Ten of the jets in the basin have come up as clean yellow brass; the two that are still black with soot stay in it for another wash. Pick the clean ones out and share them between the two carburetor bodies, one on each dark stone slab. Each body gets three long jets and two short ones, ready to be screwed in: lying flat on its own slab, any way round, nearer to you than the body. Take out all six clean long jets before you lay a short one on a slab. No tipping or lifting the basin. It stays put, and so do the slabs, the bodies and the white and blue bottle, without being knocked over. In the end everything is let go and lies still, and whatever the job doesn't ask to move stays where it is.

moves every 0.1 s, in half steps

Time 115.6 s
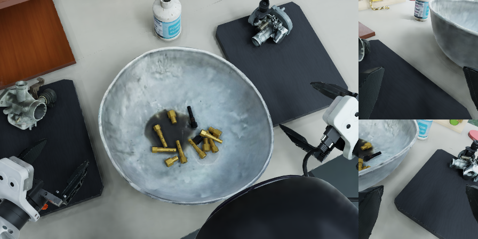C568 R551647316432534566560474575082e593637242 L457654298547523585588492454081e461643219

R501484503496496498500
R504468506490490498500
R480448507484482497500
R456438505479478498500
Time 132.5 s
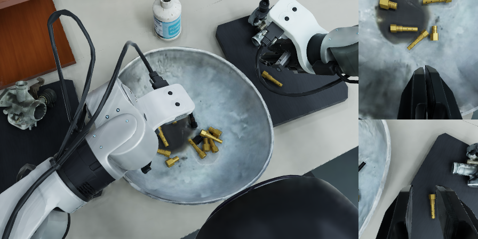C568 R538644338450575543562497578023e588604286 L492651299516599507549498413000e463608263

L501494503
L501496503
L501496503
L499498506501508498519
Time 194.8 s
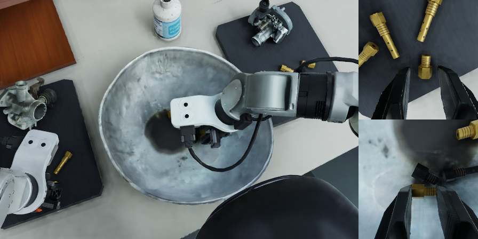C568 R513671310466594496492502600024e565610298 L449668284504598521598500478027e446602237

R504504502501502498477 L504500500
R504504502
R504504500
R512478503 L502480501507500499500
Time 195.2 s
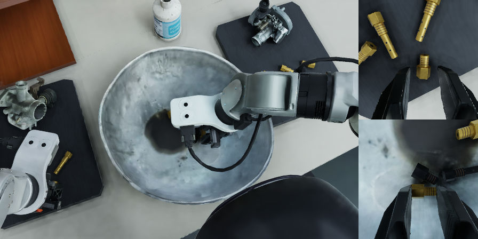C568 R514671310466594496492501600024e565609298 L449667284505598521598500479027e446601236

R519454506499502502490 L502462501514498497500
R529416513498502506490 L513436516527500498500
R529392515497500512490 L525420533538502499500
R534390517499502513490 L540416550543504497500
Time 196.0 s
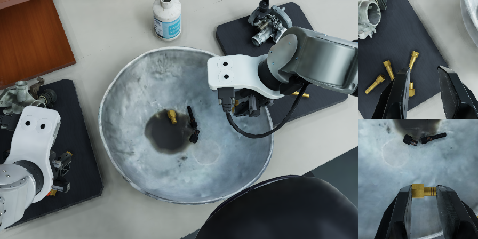C568 R525650315463593497497502600024e576597294 L457648294507585552598505479027e446597229

R492488503 L515482522512500498500
R492488503 L514484519509500499500
R492488503502498505490 L512486518509502499500
R492490503 L510486517509502499500e498512506
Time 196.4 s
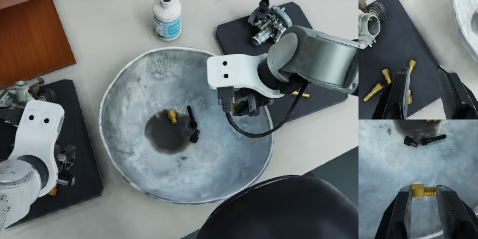C568 R525649315462593497496501600024e576597293 L459646297508582556598505479027e446597229

R495492502 L510486517509500499500e498514506
R498496504 L509484515508500501500
L504486511506500502500
L505494504
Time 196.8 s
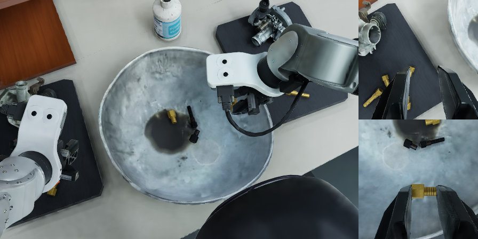C568 R524648315462592498496501600024e576596293 L460644298508581559598506480027e445598230

L503498503
L501498503
L501496503
L501496503
L501498503
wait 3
R517482507 L514490528509502499500
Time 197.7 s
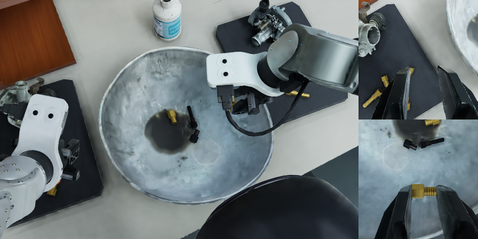C568 R525648315461592497496501600024e576596293 L461644299508580559598506479027e446599231

R534464517502502501490 L528480551518504499500
R531466518 L527480549516502498500
R539480517501502498490 L530482546516498498500
R550486520 L544486549516498498500
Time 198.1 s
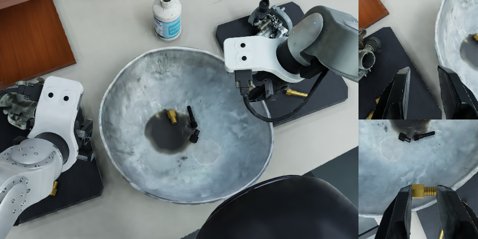C568 R531642319460592499498500600024e580594290 L467642308510574566597507478027e446601236

R564484528501504498490 L559486556519498497500
R542490518 L536490537514498497500e508528532
R542506518 L537500529512492497500e509538530
R551518522500500496490 L548510530512488498500
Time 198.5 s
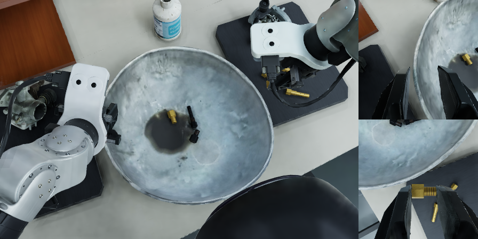C568 R540640323460592501499499600024e584593288 L475642315509569572598507481027e448606243

R567526531500502496490 L563512536513486499500
R544520519 L542508523510490498500
R545524517500502496490 L537524510503486497500
R551532518 L541542500497480497500
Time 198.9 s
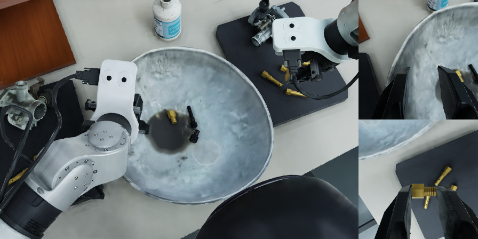C568 R548644327462593502500498600024e586595286 L484646319504566575599506490027e452613250

R564540523498502495490 L562556498496478494500e544576534
R543526516 L533536499497482497500e533562519
R541528516497502497490 L528528497499482497500
R539536515 L518524495499478502500
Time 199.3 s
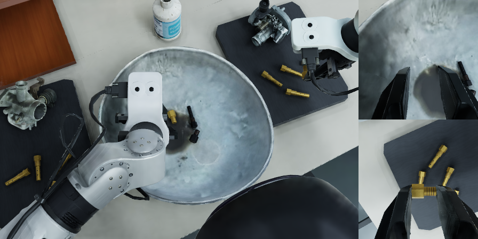C568 R557648331464593502501498600024e586597286 L492654318498569573600502501027e458623254

R545540517 L535534489496480498500
R539532515499500497490 L524530491496482500500
R527522507 L516522494497488501500e528536501
R520522504 L514518493499492502500e526536496
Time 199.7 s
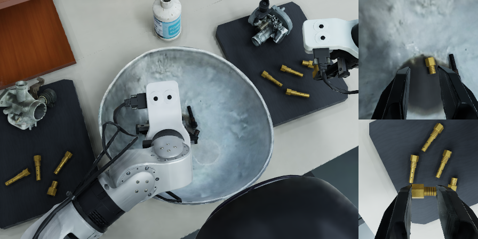C568 R562653334465593503501498600024e586599287 L497660316492572569599500511027e464629256

R514524502 L511512494500492500500
R514526502 L511506496502492501500
R513522499 L513506495
R513522499496502498490 L513508495500496500500
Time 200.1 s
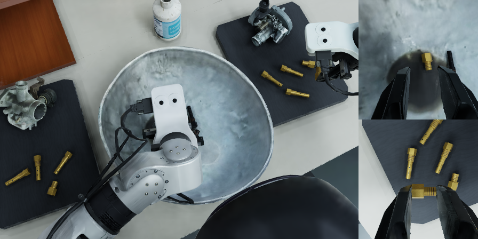C568 R564656335465594502501498600024e585601288 L499661315489572568599500516027e468633256

R511520500 L514510493499496502500
R511522500 L517512492497496501500e523522497
R512518498 L514508493e519520495
R508512497 L506502496
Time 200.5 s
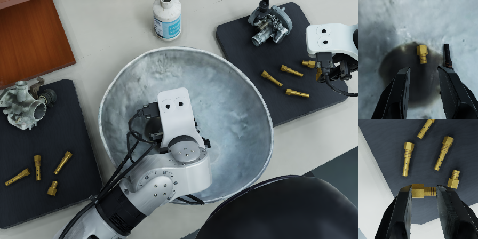C568 R566658335466594502501498600024e584602289 L501663314487574566598500519027e471636255

R504508495 L500496500
R502508494 L505498498
R502508494 L507498499
R502508494 L505498498
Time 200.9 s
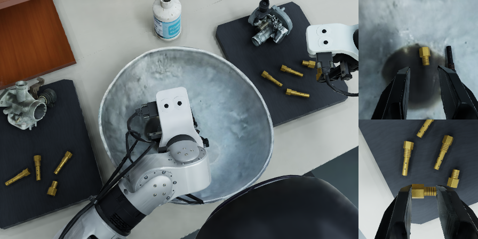C568 R566658335466594502501498600024e584603289 L500663314486573567598500520027e471636255

R502506494 L505500498
R502504496 L505500498
L504500500
hold
